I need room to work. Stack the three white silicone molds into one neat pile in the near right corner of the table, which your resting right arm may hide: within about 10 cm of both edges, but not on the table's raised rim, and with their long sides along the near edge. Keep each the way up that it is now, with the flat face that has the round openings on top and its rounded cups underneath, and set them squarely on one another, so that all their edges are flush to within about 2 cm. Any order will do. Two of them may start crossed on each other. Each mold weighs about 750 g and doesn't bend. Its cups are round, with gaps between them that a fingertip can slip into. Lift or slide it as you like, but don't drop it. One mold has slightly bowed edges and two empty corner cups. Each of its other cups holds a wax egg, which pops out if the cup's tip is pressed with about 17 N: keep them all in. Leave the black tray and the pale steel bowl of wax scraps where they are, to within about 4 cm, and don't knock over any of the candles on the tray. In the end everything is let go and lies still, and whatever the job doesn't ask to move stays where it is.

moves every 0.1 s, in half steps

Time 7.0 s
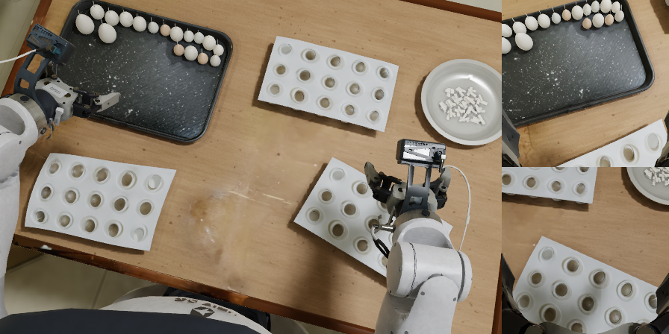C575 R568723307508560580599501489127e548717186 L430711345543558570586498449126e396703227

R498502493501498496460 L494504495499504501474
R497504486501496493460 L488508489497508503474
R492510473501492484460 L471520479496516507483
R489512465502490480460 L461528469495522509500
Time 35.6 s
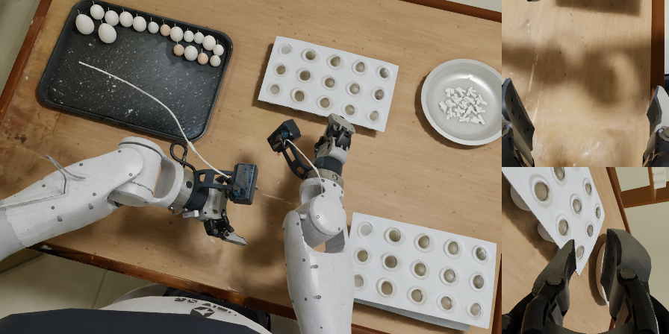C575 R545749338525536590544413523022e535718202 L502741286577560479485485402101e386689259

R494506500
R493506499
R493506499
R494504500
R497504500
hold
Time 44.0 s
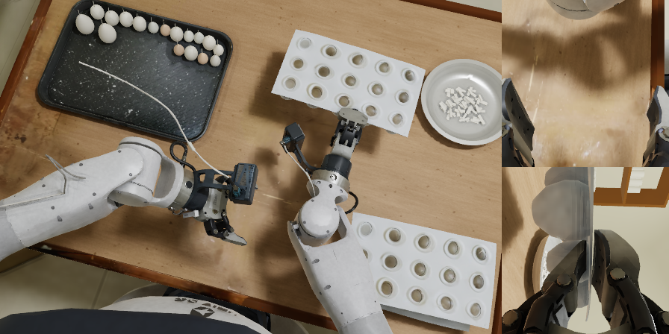C575 R555744342535509593501400509003e556714211 L502741286577560479485485402101e386689259

R497490503
R499496501
hold
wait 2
R501494496
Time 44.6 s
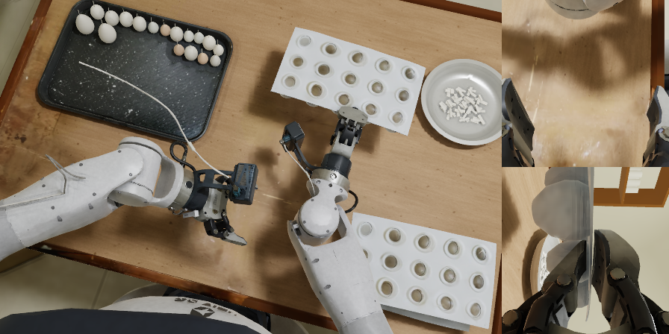C575 R554743343535508594501400508003e556714211 L502741286577560479485485402101e386689259

R504490490
R510484474
R515482463
R522474452e548492460
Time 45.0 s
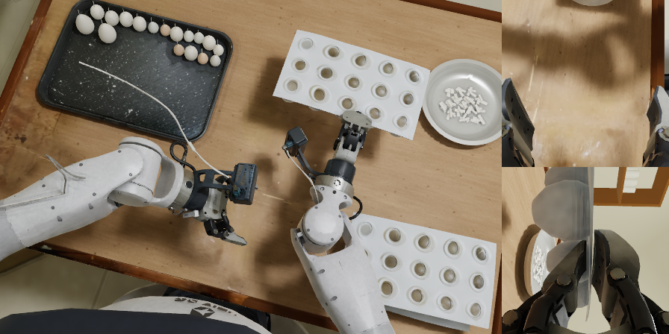C575 R556739338534507594502400507003e560714206 L502741286577560479485485402101e386689259

R523468445500500500497e556488454
R519470441
R516474438
R524482435500500500497
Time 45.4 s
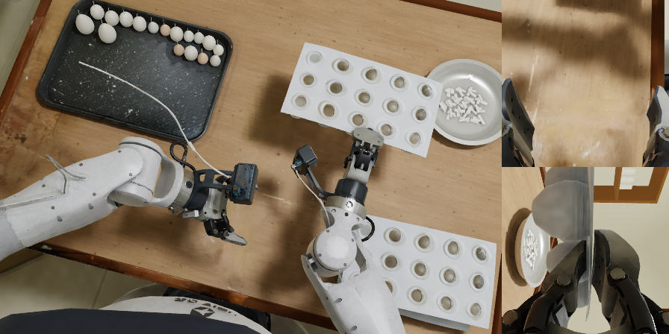C575 R559732326533507594501400507003e569711196 L502741286577560479485485402101e386689259

R530484435501500499497
R528492434
R527496432500498500497
R527498432
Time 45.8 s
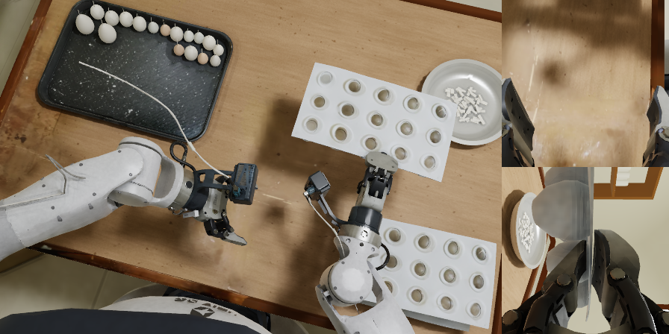C575 R564730313532505595501400505003e577706184 L502741286577560479485485402101e386689259

R528500431
R528504431500500497497
R528506431
R527508432500498497497
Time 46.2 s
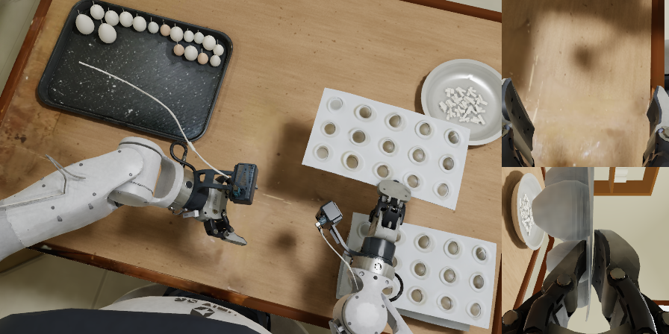C575 R569730300531504595500400504003e584699175 L502741286577560479485485402101e386689259

R527508432e540450466
R530510432
R527512432499498499497
R524514432
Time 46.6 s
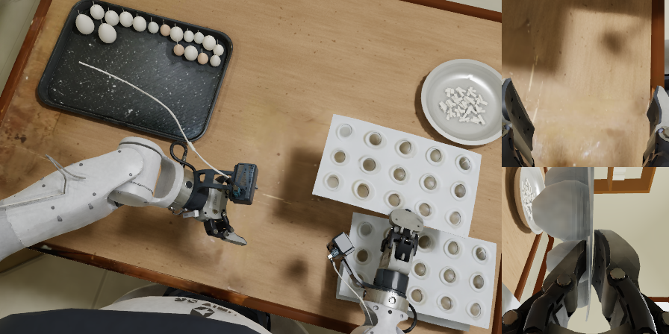C575 R573731287530503595500400503003e591689169 L502741286577560479485485402101e386689259

R527514432500498497497
R526516434
R528518434498498496497
R530518432
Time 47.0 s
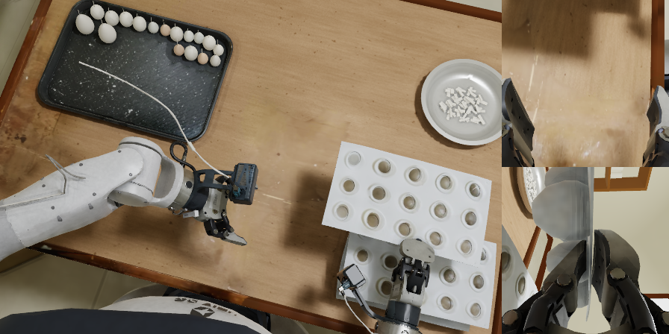C575 R578732274528501596500400501003e596680165 L502741286577560479485485402101e386689259

R530520432498498496497
R528520434
R530520432498498496497
R527518438e499476480
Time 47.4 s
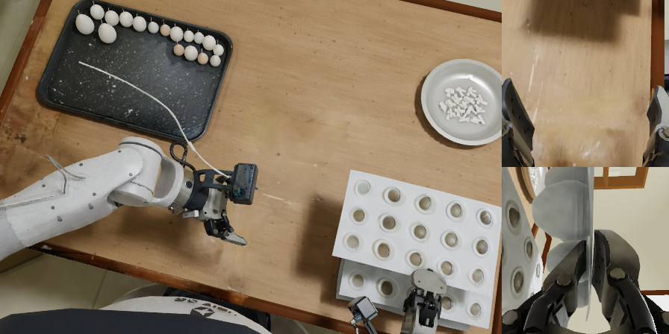C575 R582735261526500596499400500003e599673164 L502741286577560479485485402101e386689259

R523518448498498496497e493484475
R522514455
R516510474
R513508480
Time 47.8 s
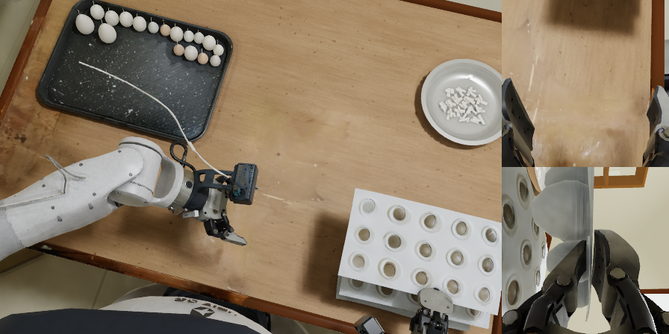C575 R584736254526499597499400500003e598671160 L502741286577560479485485402101e386689259

R513506480e488496478
R516508477e483498471
R518508478500502497497
R515508481
